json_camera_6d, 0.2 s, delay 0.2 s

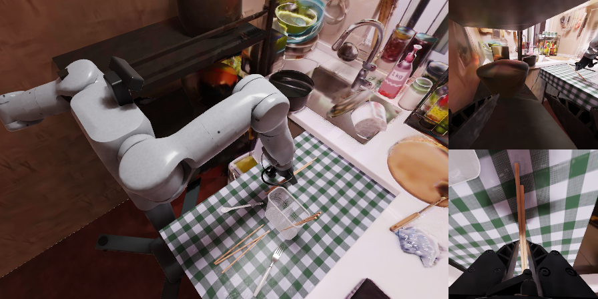R 272 117 1049, 34 45 82, -40 -72 56, 11. L -338 -259 1160, 92 -7 38, 30 75 -59, 82. Camera 966, 0 -61 -79
{"right": {"position": [0.272, 0.117, 1.049], "rotation": [-0.851, 0.520, 0.067, -0.399, -0.725, 0.562], "gripper": 0.011}, "left": {"position": [-0.338, -0.259, 1.160], "rotation": [0.244, -0.655, -0.716, 0.295, 0.753, -0.588], "gripper": 0.082}}

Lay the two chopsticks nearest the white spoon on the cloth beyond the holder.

{"right": {"position": [0.272, 0.124, 1.059], "rotation": [-0.849, 0.524, 0.067, -0.402, -0.724, 0.561], "gripper": 0.000}, "left": {"position": [-0.338, -0.259, 1.160], "rotation": [0.244, -0.655, -0.716, 0.295, 0.753, -0.588], "gripper": 0.083}}
